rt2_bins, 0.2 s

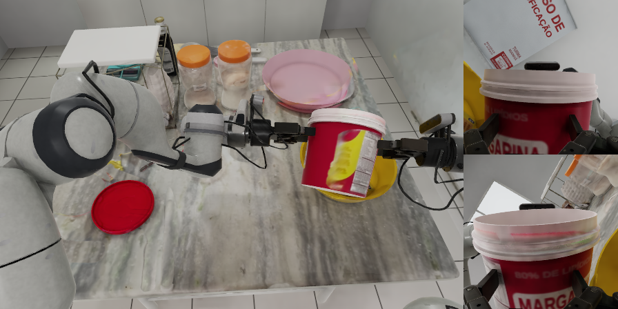R 530 -317 226, 15 99 -5, 49 -12 -86, 88. L 570 -170 231, -11 -99 3, -50 8 86, 84. Camera -7 7 861, 63 5 -78, 3 -100 -4

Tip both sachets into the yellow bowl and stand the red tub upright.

0 127 147 132 125 108 132 0 126 147 133 126 107 130 14
